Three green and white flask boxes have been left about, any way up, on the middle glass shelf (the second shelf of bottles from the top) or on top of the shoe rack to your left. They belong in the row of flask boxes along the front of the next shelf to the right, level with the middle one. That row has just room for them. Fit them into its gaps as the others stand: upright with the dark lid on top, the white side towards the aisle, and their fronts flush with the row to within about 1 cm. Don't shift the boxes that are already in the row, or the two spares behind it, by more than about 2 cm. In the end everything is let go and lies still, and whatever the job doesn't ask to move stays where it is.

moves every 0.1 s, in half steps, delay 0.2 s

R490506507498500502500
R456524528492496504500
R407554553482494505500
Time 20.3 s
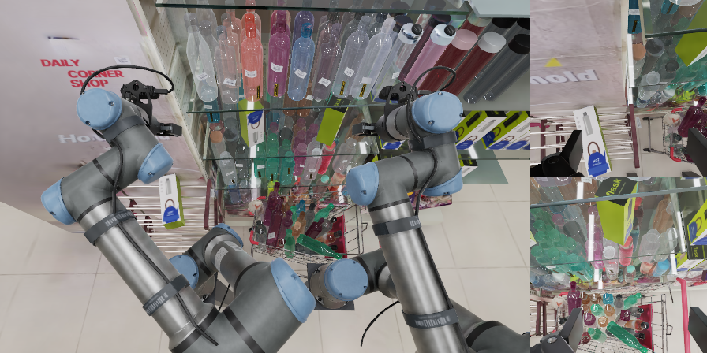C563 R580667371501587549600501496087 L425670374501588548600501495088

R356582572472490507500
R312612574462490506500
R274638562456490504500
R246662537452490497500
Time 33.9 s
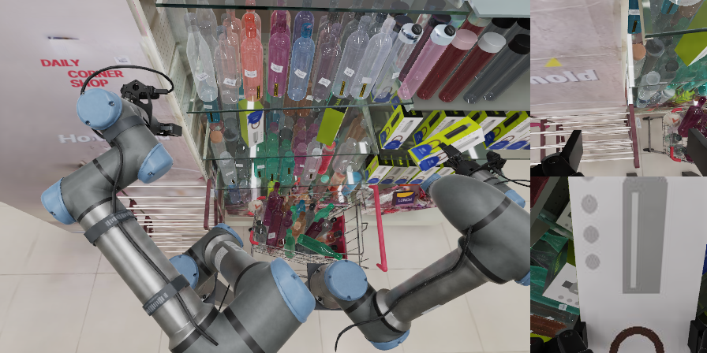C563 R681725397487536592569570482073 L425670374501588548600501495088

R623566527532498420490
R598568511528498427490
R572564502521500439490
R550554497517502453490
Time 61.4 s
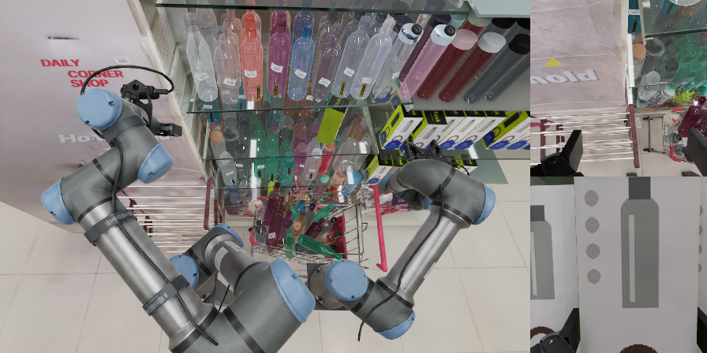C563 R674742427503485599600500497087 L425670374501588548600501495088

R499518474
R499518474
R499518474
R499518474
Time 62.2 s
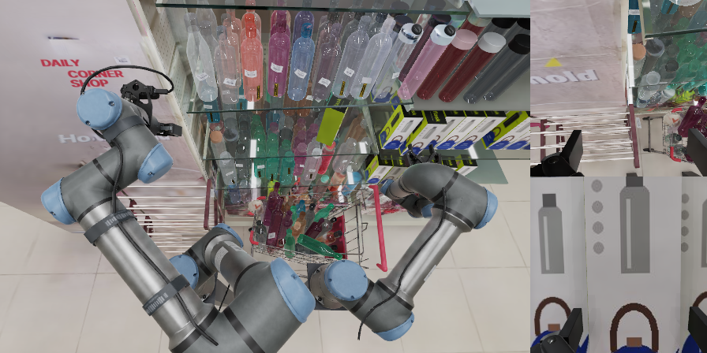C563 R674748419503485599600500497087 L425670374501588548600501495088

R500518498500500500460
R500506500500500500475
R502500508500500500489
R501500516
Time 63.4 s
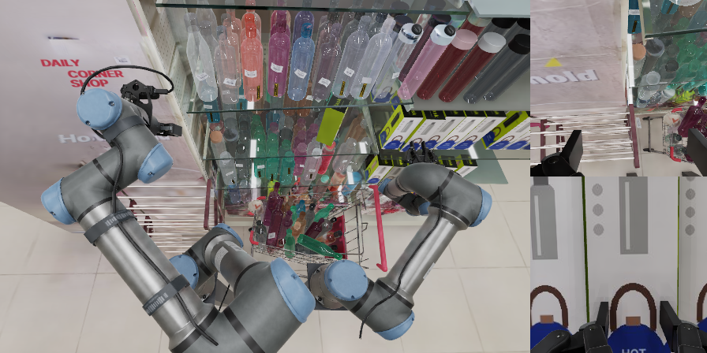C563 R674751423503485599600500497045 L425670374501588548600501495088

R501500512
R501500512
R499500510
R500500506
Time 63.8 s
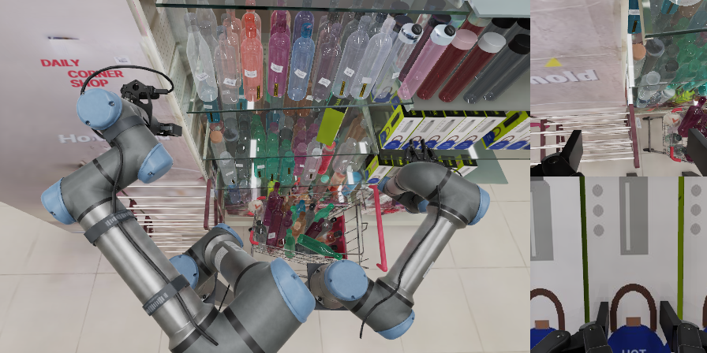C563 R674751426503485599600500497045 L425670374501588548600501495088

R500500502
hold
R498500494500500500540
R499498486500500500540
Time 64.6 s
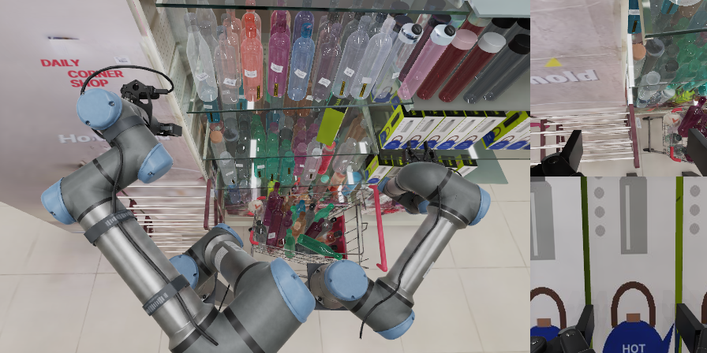C563 R674751425503485599600500497076 L425670374501588548600501495088

R499476482
R499476482
R501476482
R501476482
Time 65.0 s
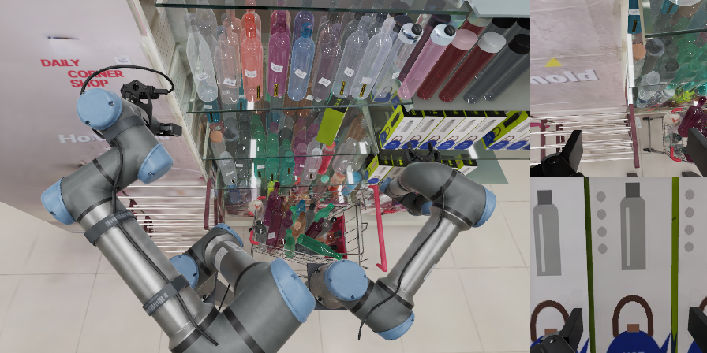C563 R674747422503485599600500497087 L425670374501588548600501495088

R501482488
R500490494
R500496500
R500496500
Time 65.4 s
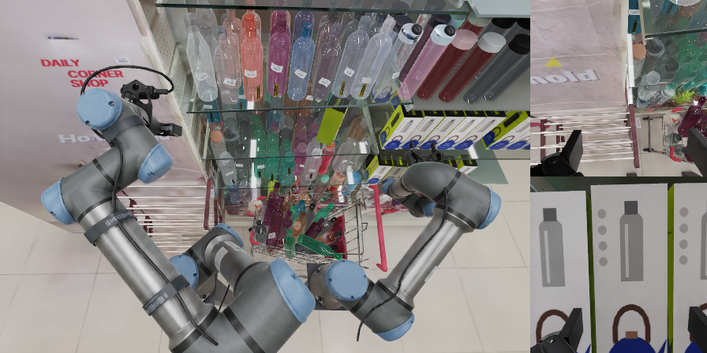C563 R674744419503485599600500497087 L425670374501588548600501495088

R500496500
hold
hold
hold
hold
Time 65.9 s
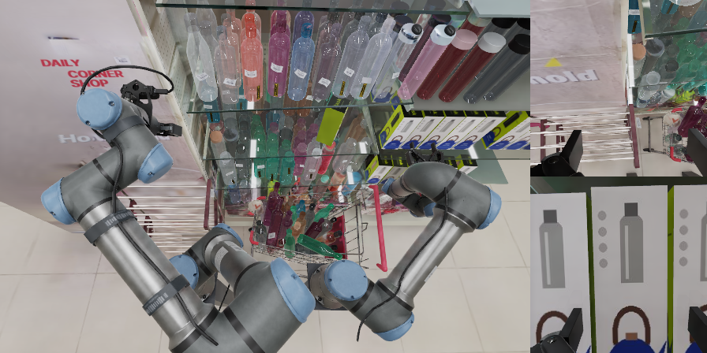C563 R674743419503485599600500497087 L425670374501588548600501495088

L501522512498500496500
L506582538493500482500
L522668569486498461500
L552748579479496445500
L593796559471494436500
L573700526478496459500
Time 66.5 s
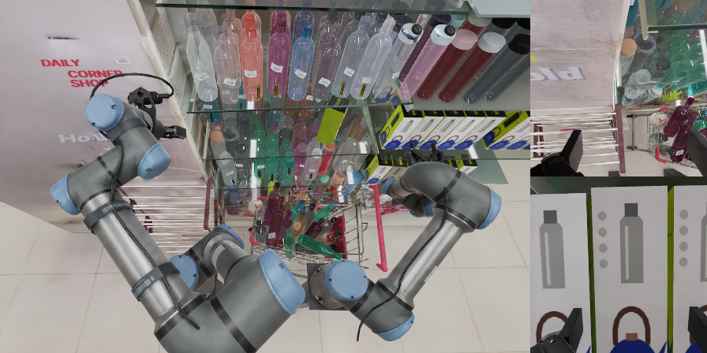C563 R674743419503485599600500497087 L427689382514589543599486497088

L597696493474496459500
L624702465470492454500
L612678464474494459500
L605634447476494467500
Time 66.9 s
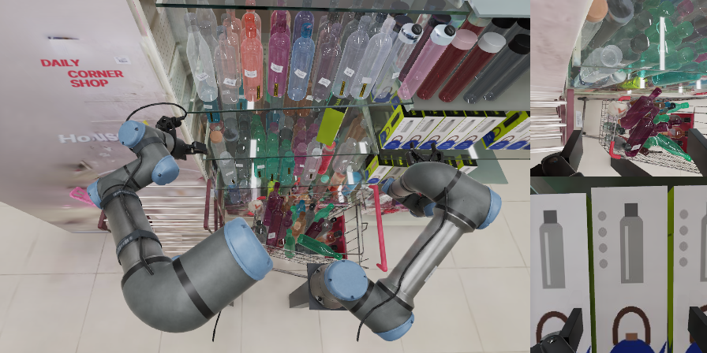C563 R674743419503485599600500497087 L443731386540587530590457504088

L595606441477494473500
L600608433475494473500
L544542470491496487500
L510510493
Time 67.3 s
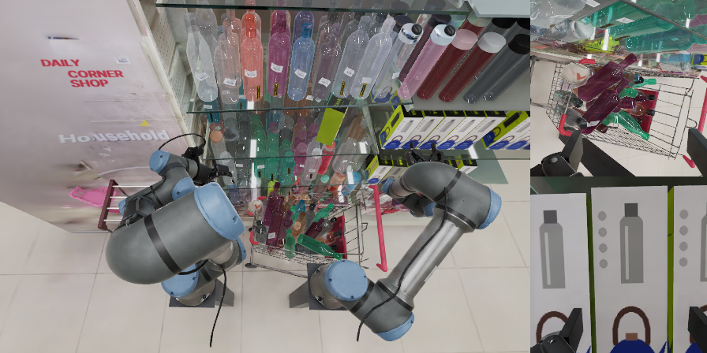C563 R674743419503485599600500497087 L463758376558579518577439517088

hold
hold
hold
L500500504500502504500
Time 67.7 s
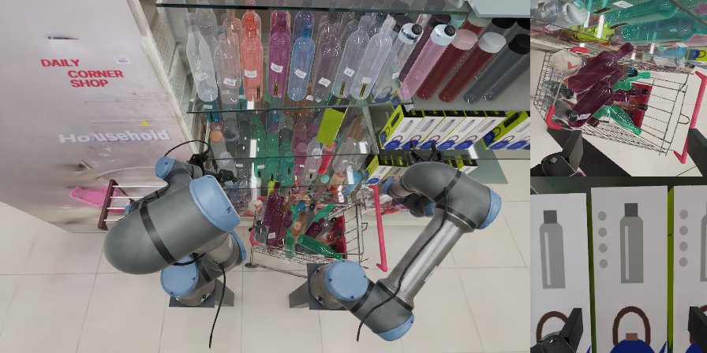C563 R674743419503485599600500497087 L467761373561578517575437519088

L501502518503508510500
L504504542507516520500
L510506569512524529500
L523506597518528535500
L544502620524530539500
L573496642532530542500
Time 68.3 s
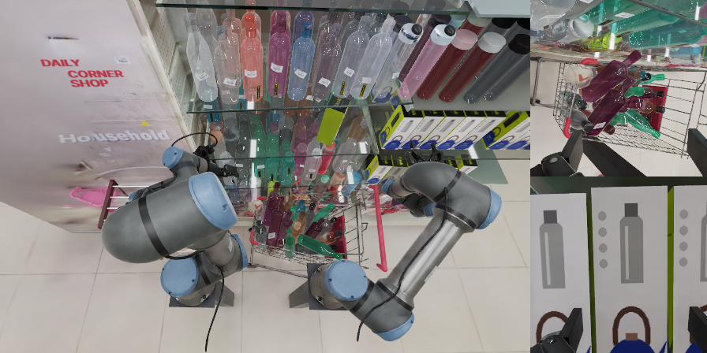C563 R674743419503485599600500497087 L468762382552584515584447508088

L608486656540530540500
L648476660548528537500
L688464650555526529500
L724456628557522521500
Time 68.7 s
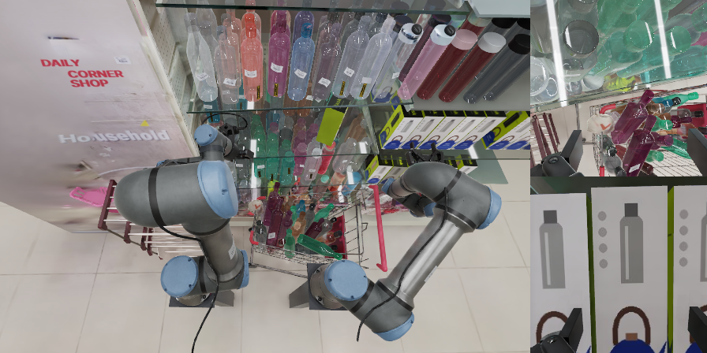C563 R674743419503485599600500497087 L482761408533591526594472481088

L745448597557520511500
L755444562554516503500
L747444527550514497500
L726448498543510490500
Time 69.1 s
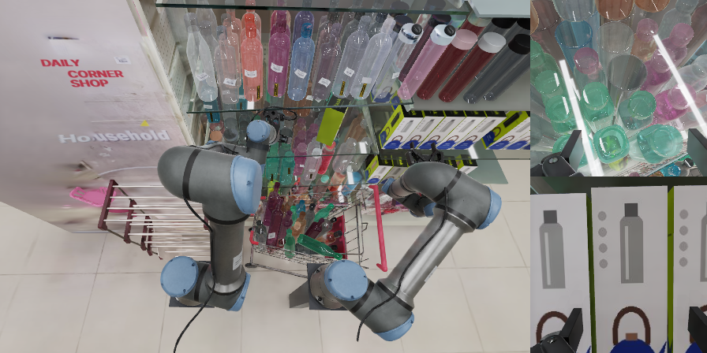C563 R674743419503485599600500497087 L523752431527580553592494462088

L691456478535510488500
L646466472527506489500
L589480479516504493500
L539492490506502496500
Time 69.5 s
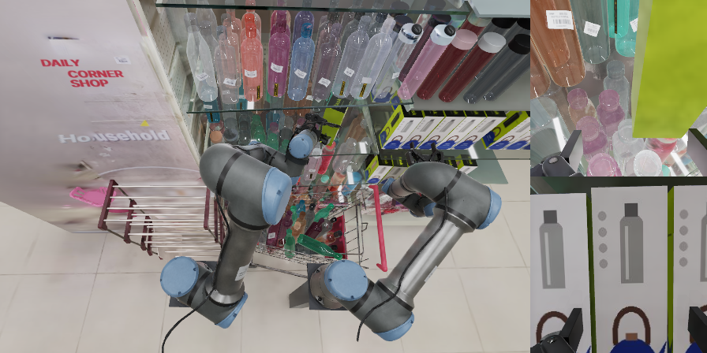C563 R674743419503485599600500497087 L562743431536562570589500455088

L508498498
hold
hold
hold
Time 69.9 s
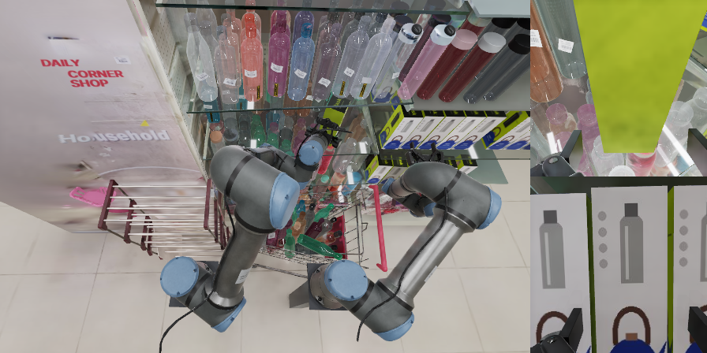C563 R674743419503485599600500497087 L570741429538558572589500454088

hold
L504504506
L507508512
L509514517
L509518515
L509518515
L509518515
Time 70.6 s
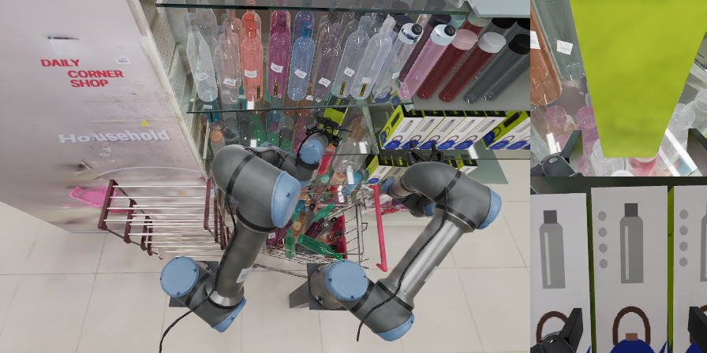C563 R674743419503485599600500497087 L571743431538557572589500454088

L509518517
L509518517
L509518519
L509518517
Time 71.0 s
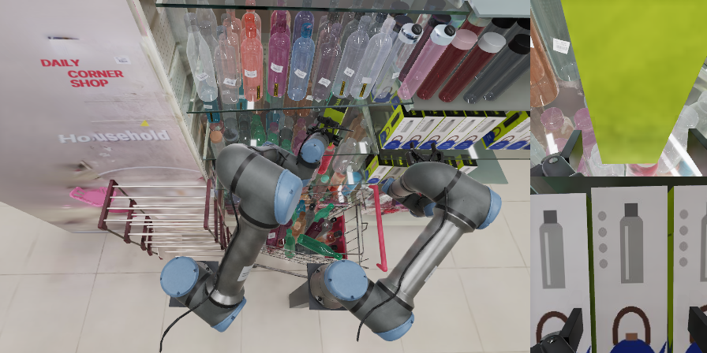C563 R674743419503485599600500497087 L573745434538557572589500454088

L509518519
L509518517
L509518519
L509518517
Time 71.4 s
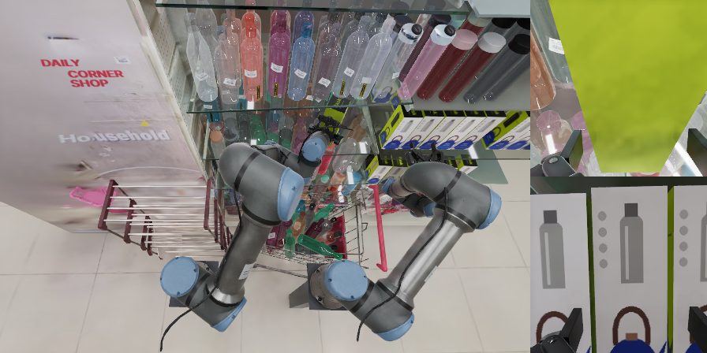C563 R674743419503485599600500497087 L575748437538557572589500454088

L509516519
L509516517
L505512510
L504510506
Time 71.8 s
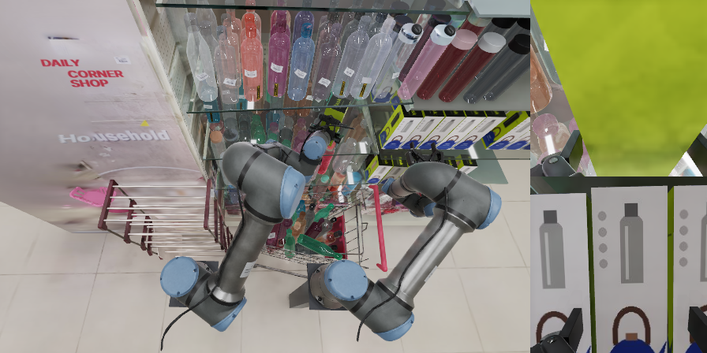C563 R674743419503485599600500497087 L576750440538557572589500454088

L504508504
L504508504
L502508502
L500506502500500500462
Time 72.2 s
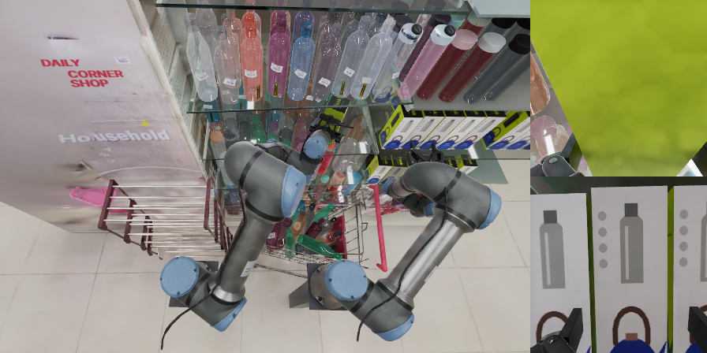C563 R674743419503485599600500497087 L577751441538557572589500454088

L502506502500500500462
L502504502500500500463
L500506500500500500477
L500506498500500500478
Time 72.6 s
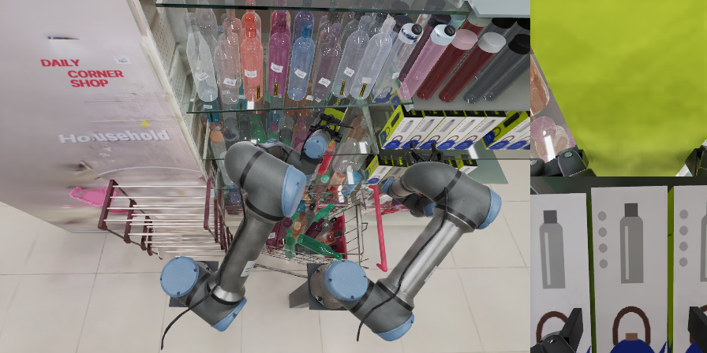C563 R674743419503485599600500497087 L577752442538557573589500454073

L500506498500500500478
L500498500498498502478
L500490500
L498480498
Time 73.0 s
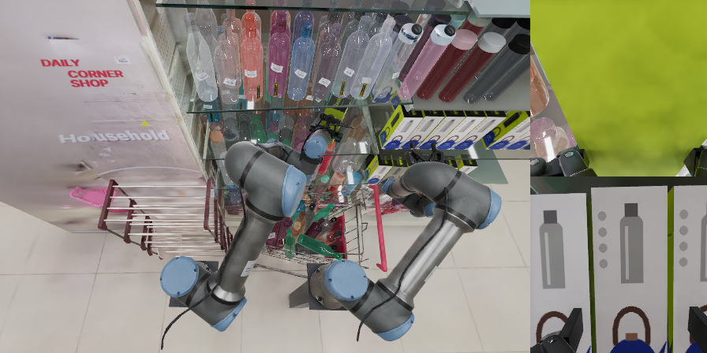C563 R674743419503485599600500497087 L577752442538557573589500454072

L500468500
L500460500
L502460502
L502472500
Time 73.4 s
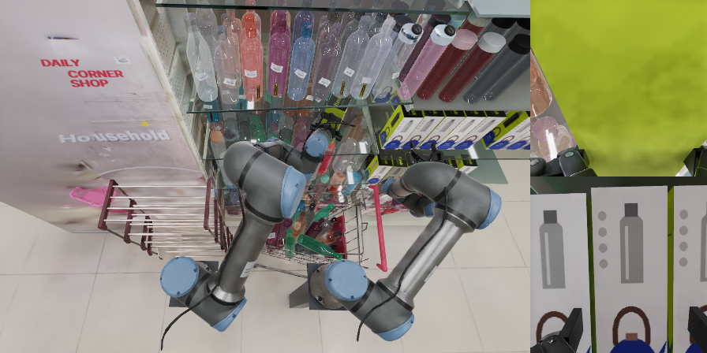C563 R674743419503485599600500497087 L577749442537558572589500454072

L502484500
L502490500
L502492500
L502492500
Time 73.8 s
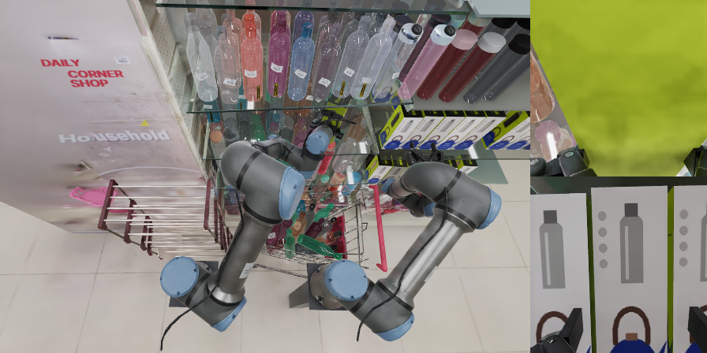C563 R674743419503485599600500497087 L577746442537558572589500454072

L502494500
L500494500
hold
hold
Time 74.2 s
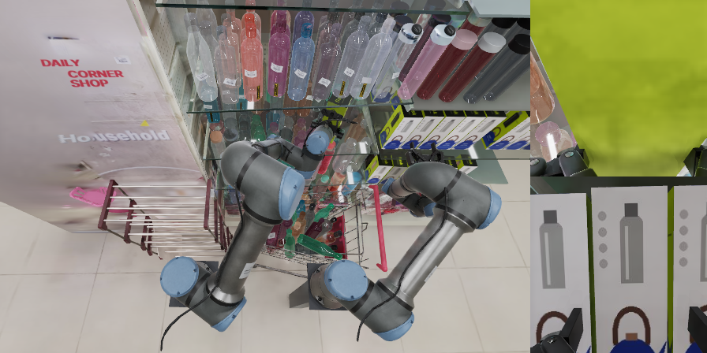C563 R674743419503485599600500497087 L577745442537558572589500454072

hold
hold
L502502500502504500490
L512502499504510502490
L524502495508520502490
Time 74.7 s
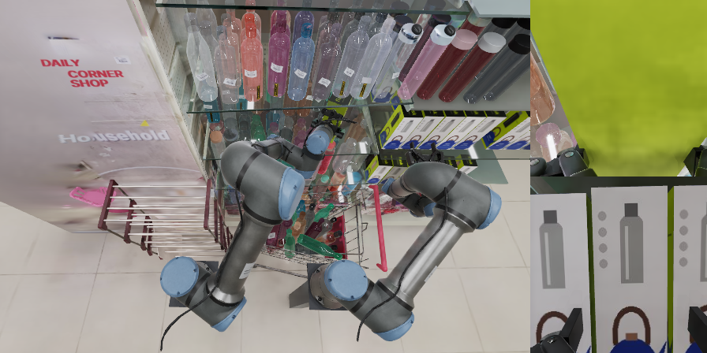C563 R674743419503485599600500497087 L577745442537558573589500454072

L538502492512528505490
L549498487518538507490
L557498481522546509490
L561494475528552509490
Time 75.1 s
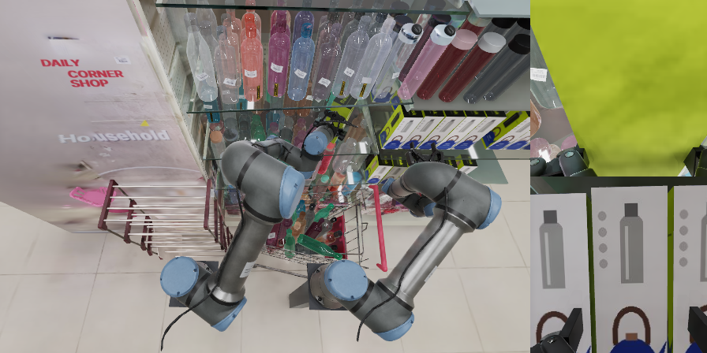C563 R674743419503485599600500497087 L582744440546554570582505443072

L564492469534558510490
L566488461542560510490
L563486453548562511490
L559484445554562509490
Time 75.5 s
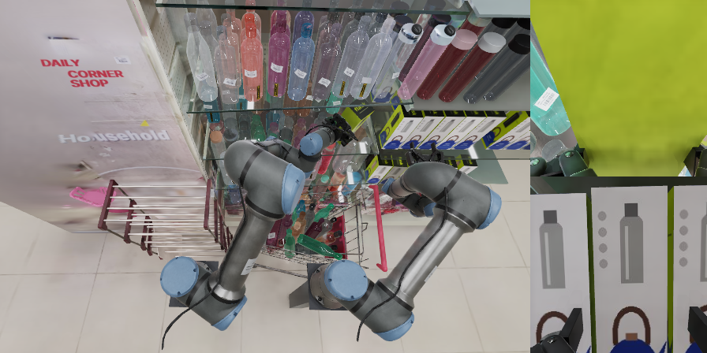C563 R674743419503485599600500497087 L592743436563547562562519424072

L551482439558562507490
L546484432560560505490
L538484428562558501490
L528488425562554499490
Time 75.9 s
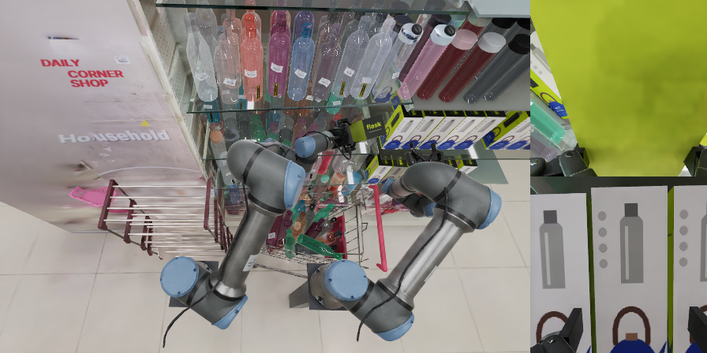C563 R674743419503485599600500497087 L604739425584531544523553418072

L520490427560548497490
L512494429558542497490
L507496434552538497490
L501498442546532496490
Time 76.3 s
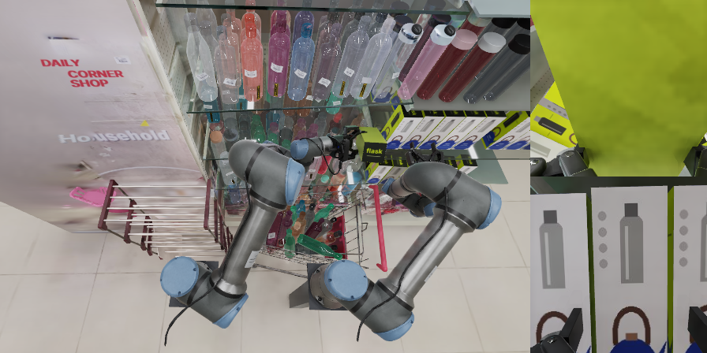C563 R674743419503485599600500497087 L609736411596517523500581441072

L499500452538526496490
L498502464528518495490
L499504478518512497490
L498504492508506498490
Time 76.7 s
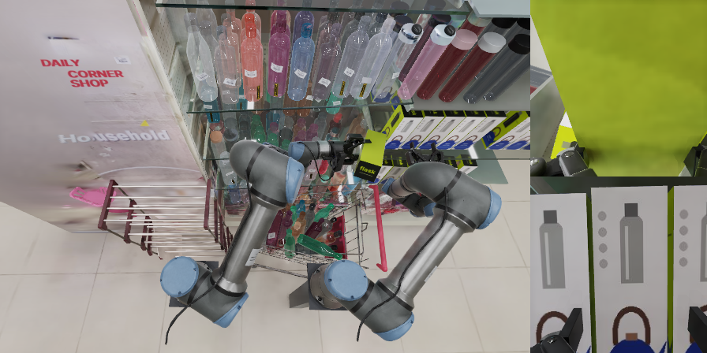C563 R674743419503485599600500497087 L610735401599510508493594467072

hold
hold
hold
hold
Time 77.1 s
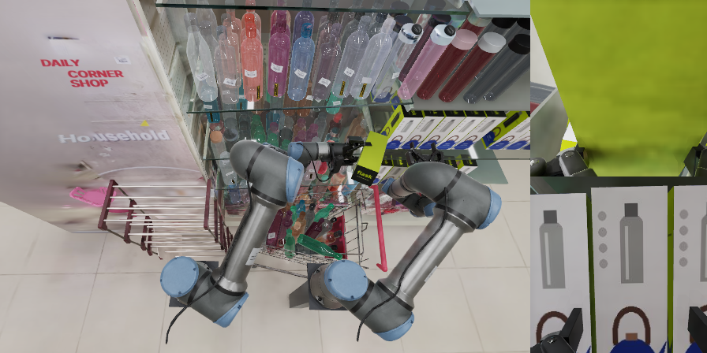C563 R674743419503485599600500497087 L610735399600509504493596473072

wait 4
R496500498498496506500
R482500495489490521500
R463500484478482545500
R439498471464474566500
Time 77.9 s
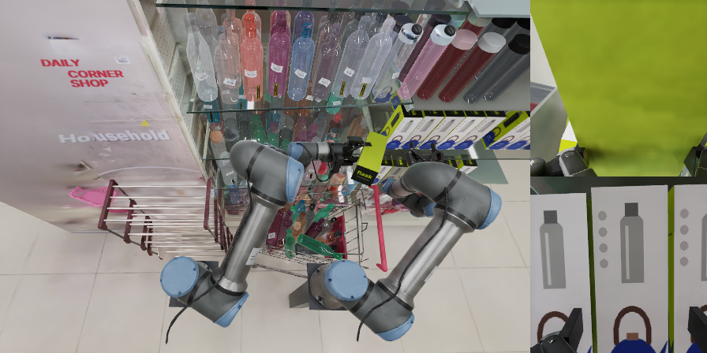C563 R673743419502486599600503498087 L610736399600509504492596473072

R417496450455470588500
R394488428449468601500
R373480405444472613500
R362470389444474617500
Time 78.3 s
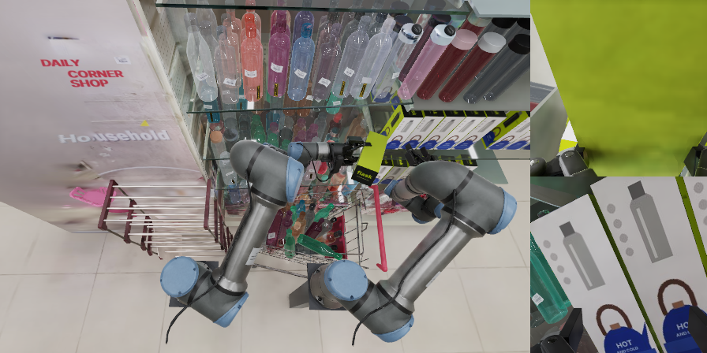C563 R661743413487507599588546508087 L610736399600509504492596473072

R358460380444480617500
R368454385448484607500
R383452396455488592500
R410460417466490572500
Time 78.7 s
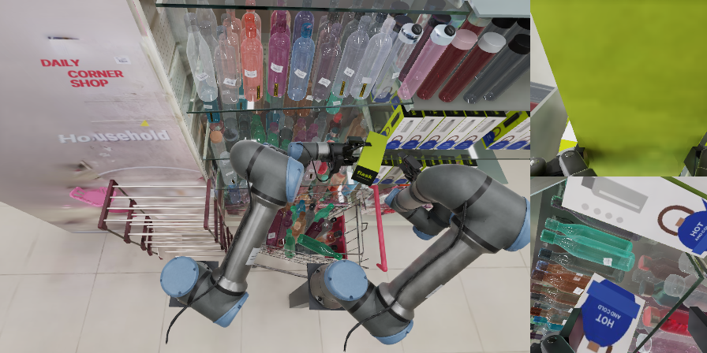C563 R640739395463521590541591495087 L610736399600509504492596473072

R443474447477494547500
R475488477491498522500
R494498494
hold
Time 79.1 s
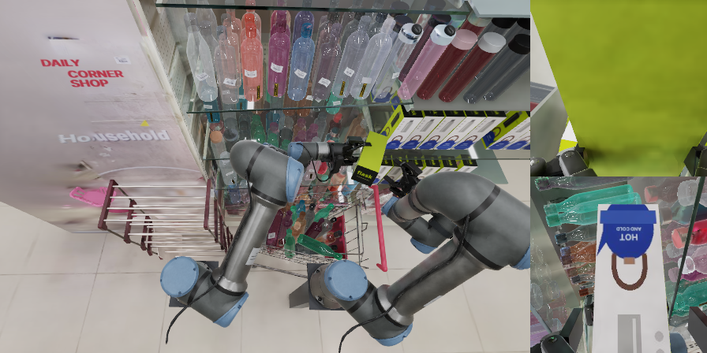C563 R621731379446519582493596473087 L610736399600509504492596473072

hold
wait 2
R498502508
R495504516500496500500
R493504522
